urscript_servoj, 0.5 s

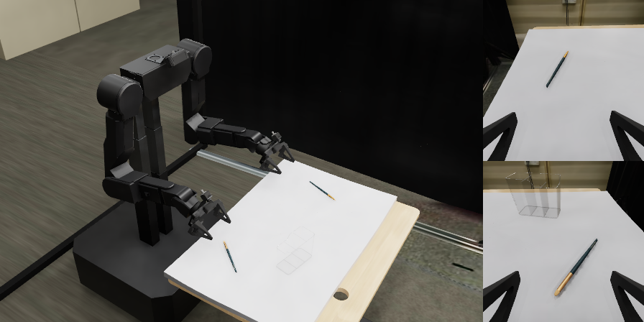R joints 3 5 -2 -105 -5 0 33, 560 -240 69, 93 -2 -36, -2 -100 0, 99. L joints -5 -4 1 106 5 0 -33, 552 218 62, 93 -2 -37, -2 -100 1, 99. Torso joints 120. Base. Camera 1363 -1280 1243, -47 68 -56, 83 56 0
servoj([0.0590, 0.0914, -0.0357, -1.8337, -0.0927, -0.0084, 0.5774]) # right
rq_move(2) # right
servoj([-0.0809, -0.0692, 0.0094, 1.8416, 0.0811, -0.0046, -0.5700]) # left
rq_move(2) # left
set_torso([0.120])
set_base([0.000, 0.000, 0.0000])

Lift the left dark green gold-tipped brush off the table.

set_base([0.013, 0.000, 0.0000])
